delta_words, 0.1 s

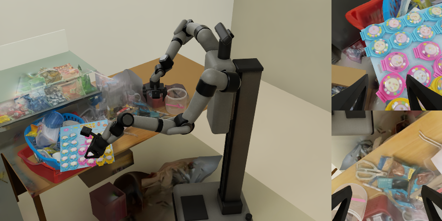R -62 1093 1705, -1 100 1, -100 -1 -9, 89. L -359 1099 1255, -71 70 8, 14 2 99, 49. Camera 1322, 0 56 83, 100 0 0

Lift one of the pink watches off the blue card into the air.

L down 37 away 7 tipaway 1 ccw 3 tipright 1 open 1
